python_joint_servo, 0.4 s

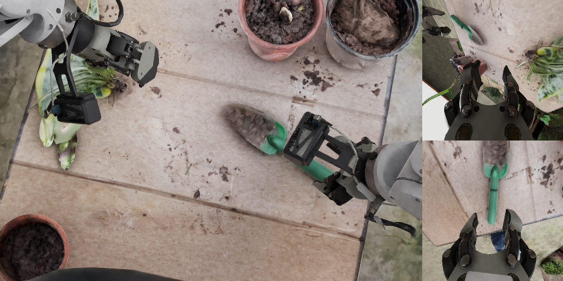R joints 2 -44 -31 -94 -19 -16 32, 392 -144 59, 8 39 -92, 96 -29 -4, 57. L joints 22 -46 -10 -69 151 -4 59, 459 173 117, -1 -64 -77, 0 77 -64, 45. Camera 202 -6 1024, 19 5 -98, 25 -97 0
right.servo_j([0.035, -0.774, -0.546, -1.649, -0.327, -0.287, 0.559])
right.gripper.move(0.057)
left.servo_j([0.387, -0.802, -0.183, -1.204, 2.627, -0.071, 1.031])
left.gripper.move(0.045)

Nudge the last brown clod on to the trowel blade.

right.servo_j([0.078, -0.701, -0.494, -1.729, -0.305, -0.310, 0.635])
right.gripper.move(0.058)
